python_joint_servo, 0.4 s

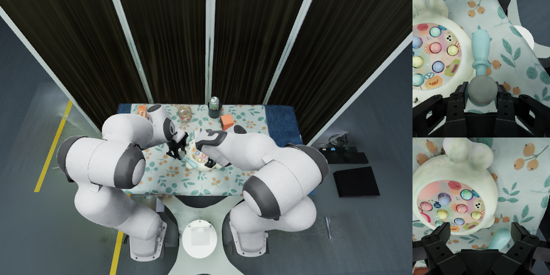R joints 19 -11 11 -165 65 157 24, 321 -59 123, 6 40 -91, -99 17 1, 85. L joints -25 0 7 -150 -30 135 87, 343 80 115, -28 -28 -92, -81 59 7, 34. Camera -140 -29 1191, 48 -2 -88, -4 -100 1
right.servo_j([0.334, -0.192, 0.192, -2.880, 1.142, 2.747, 0.426])
right.gripper.move(0.085)
left.servo_j([-0.432, 0.008, 0.129, -2.615, -0.523, 2.355, 1.516])
left.gripper.move(0.034)

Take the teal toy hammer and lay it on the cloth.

left.servo_j([-0.482, -0.065, 0.069, -2.691, -0.679, 2.510, 1.228])
left.gripper.move(0.000)
